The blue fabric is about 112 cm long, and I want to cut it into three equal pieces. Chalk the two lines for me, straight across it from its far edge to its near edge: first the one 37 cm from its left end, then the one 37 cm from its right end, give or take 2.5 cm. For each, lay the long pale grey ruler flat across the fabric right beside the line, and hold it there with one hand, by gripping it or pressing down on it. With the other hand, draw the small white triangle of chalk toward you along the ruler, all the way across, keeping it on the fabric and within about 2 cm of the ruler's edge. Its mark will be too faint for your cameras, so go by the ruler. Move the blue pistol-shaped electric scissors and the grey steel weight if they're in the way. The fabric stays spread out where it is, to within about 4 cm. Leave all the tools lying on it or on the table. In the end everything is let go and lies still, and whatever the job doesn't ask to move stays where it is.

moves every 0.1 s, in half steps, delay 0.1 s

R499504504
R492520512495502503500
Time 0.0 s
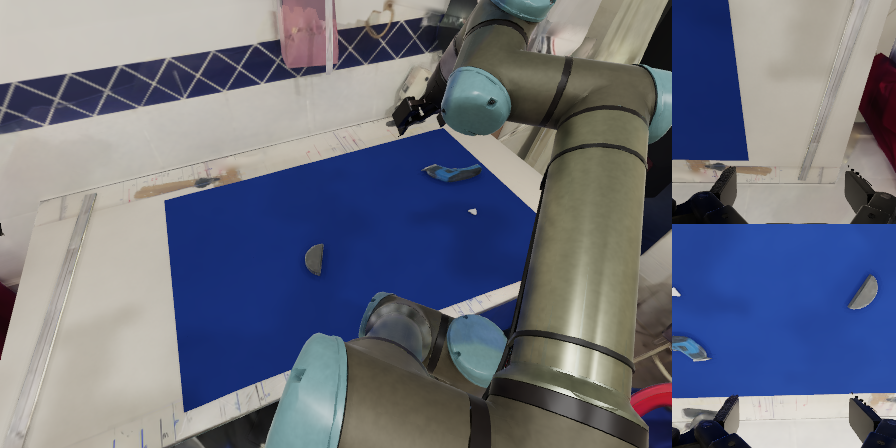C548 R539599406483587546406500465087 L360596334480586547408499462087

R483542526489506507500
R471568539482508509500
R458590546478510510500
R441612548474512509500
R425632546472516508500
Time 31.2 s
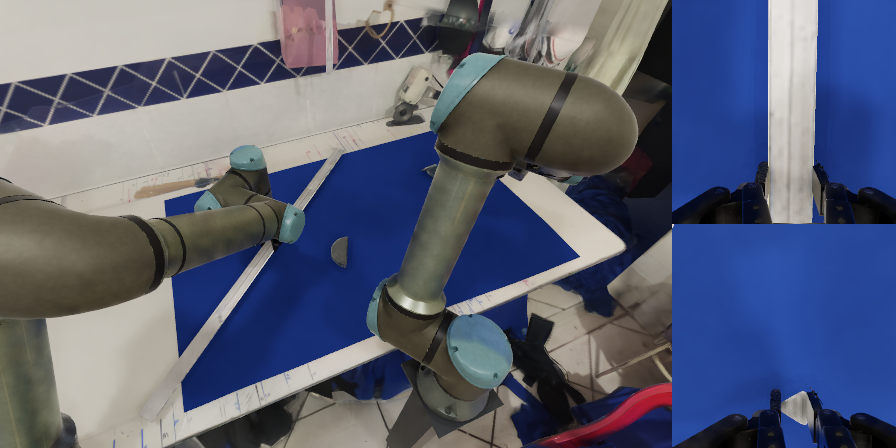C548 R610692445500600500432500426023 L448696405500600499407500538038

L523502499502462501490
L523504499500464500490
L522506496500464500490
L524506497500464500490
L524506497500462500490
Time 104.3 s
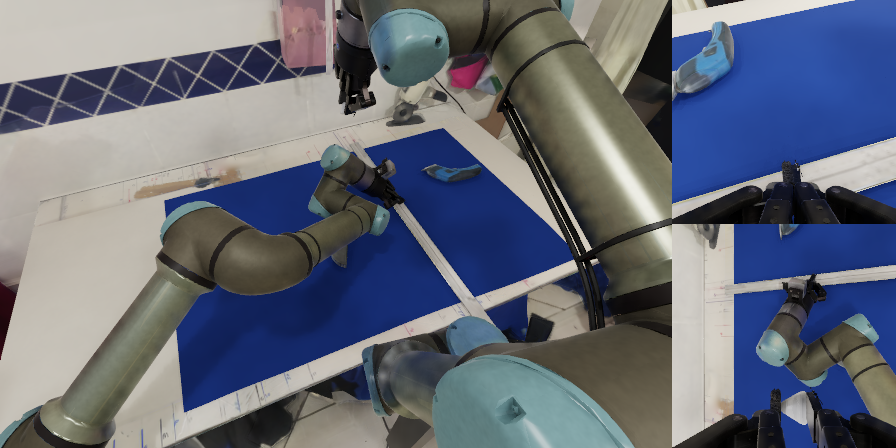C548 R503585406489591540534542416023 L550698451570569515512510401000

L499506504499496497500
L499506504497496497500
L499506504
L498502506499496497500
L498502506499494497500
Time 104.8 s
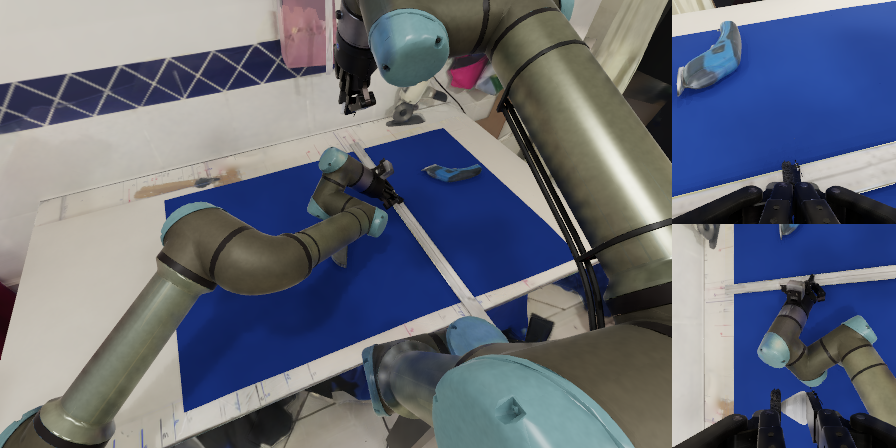C548 R503585406489591540534542416023 L549699452571568517515508402000

L498502506499494496500
L496504505497494495500
L497506503497494497500
L497506503497494497500
L499506504
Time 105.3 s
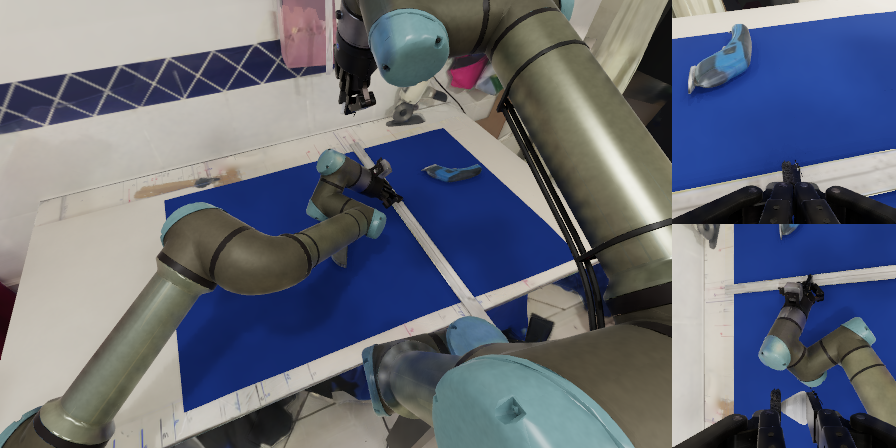C548 R503585406489591540534542416023 L549699454573566519520506402000

L501502504499496497500
L498504506499494497500
L498502506499494496500
L497506503
L497506503497496497500
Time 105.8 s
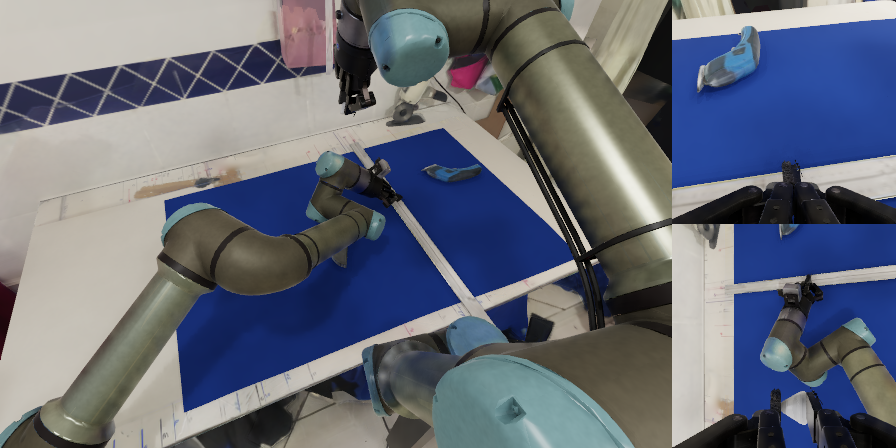C548 R503585406489591540534542416023 L548698455573564522524505403000

L499504504497494497500
L498504506497494497500
L498504506499496497500
L498506506499496497500
L498502506499494496500
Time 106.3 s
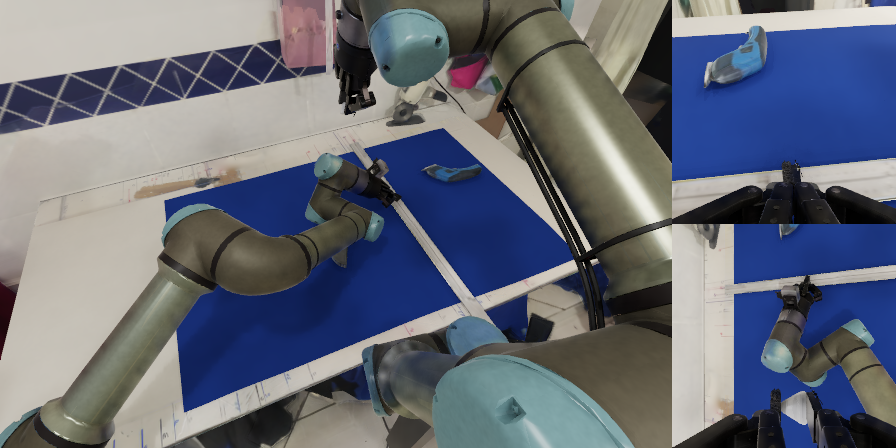C548 R503585406489591540534542416023 L548699456574563523528503404000

L498502506499494497500
L498504506499494497500
L499504504499496497500
L499504504497496495500
L498504506497496497500
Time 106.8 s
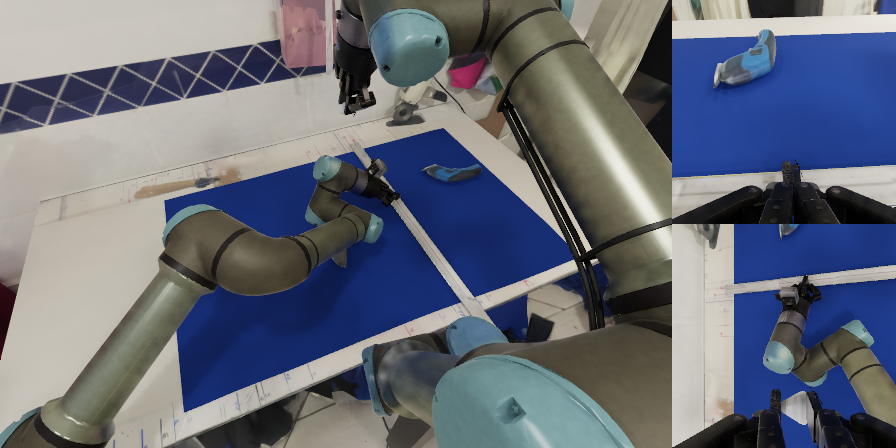C548 R503585406489591540534542416023 L547699457575561526532502405000

L498504506499494497500
L499502504
L500506500
L503506497
L503508497
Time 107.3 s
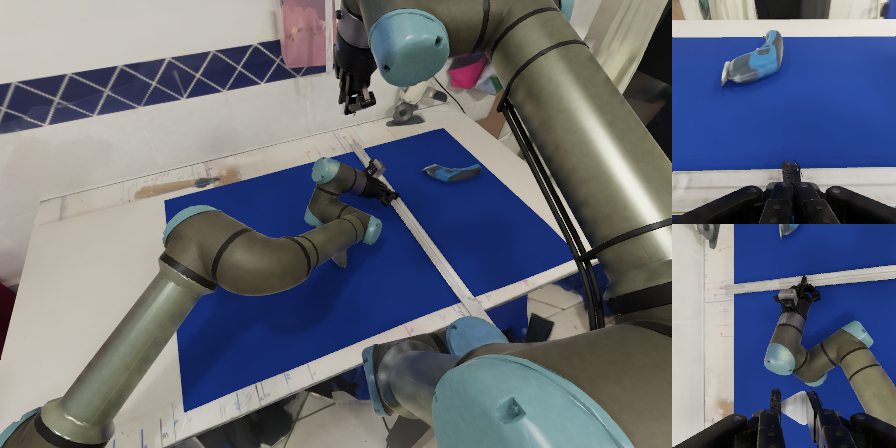C548 R503585406489591540534542416023 L547699458575560528535500406000

L503510497
L503512497
L503510497
L503510499
L504508499
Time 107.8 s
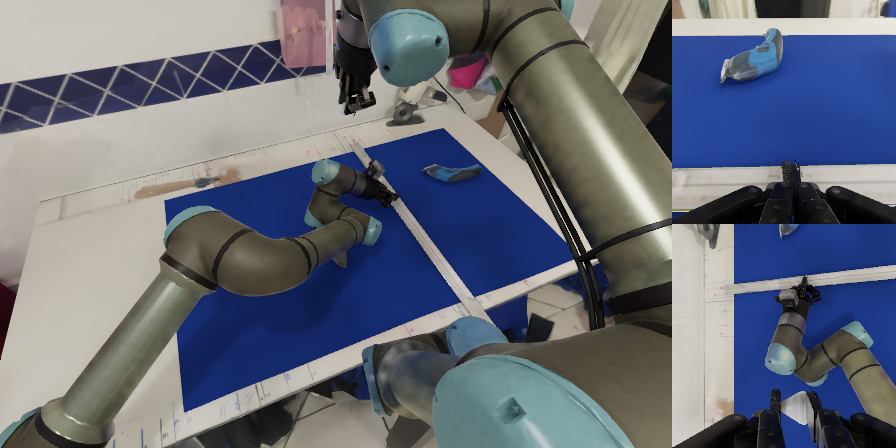C548 R503585406489591540534542416023 L546700458575560528535500406000

L504510499
L505508497
L503508497
L503508497
L503510497
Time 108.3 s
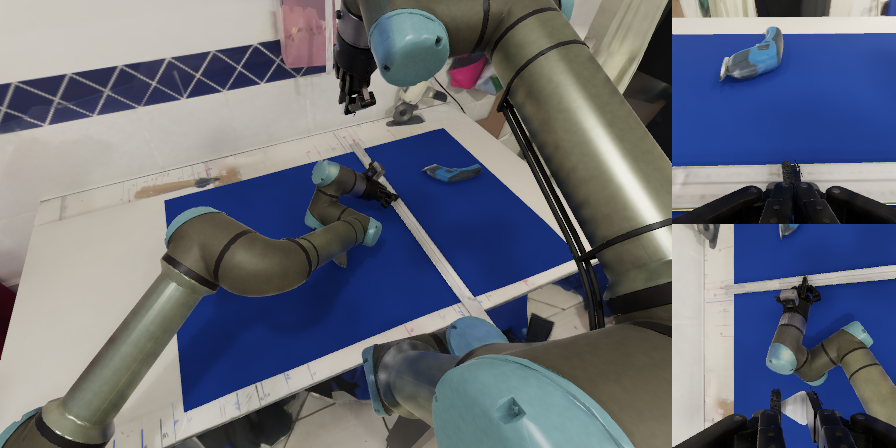C548 R503585406489591540534542416023 L547701458575560528535500406000

L503512497
L500500500
hold
L500498500
hold
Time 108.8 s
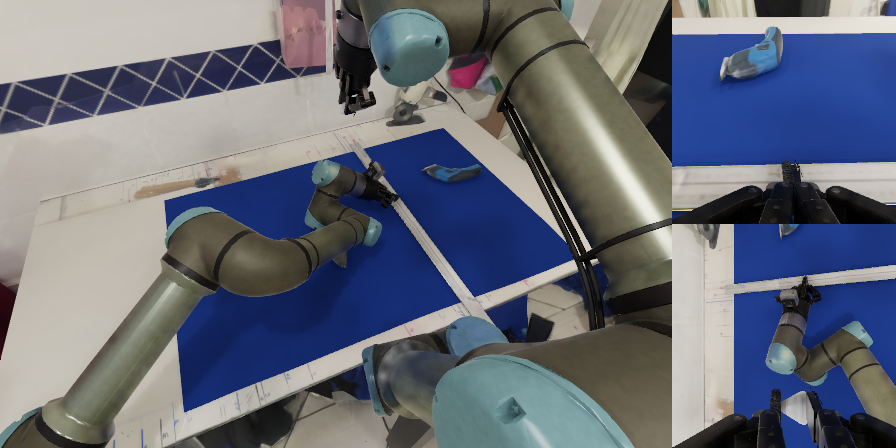C548 R503585406489591540534542416023 L547701458575560528534500406000

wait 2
L500502500
hold
L500504500
L500506500
L500506500
L500506500
L500506500
L500506500
L500506500
L500506500
L500506500
L500506500
L500508500
L498510499
L498512499
L498512499
L498512499
L498512499
L498510499
L498510499
L498512499
L498510499
L498510499
L498512499
R500498506 L498510499
R499498523 L498510499
R499498550499500497490 L498512499
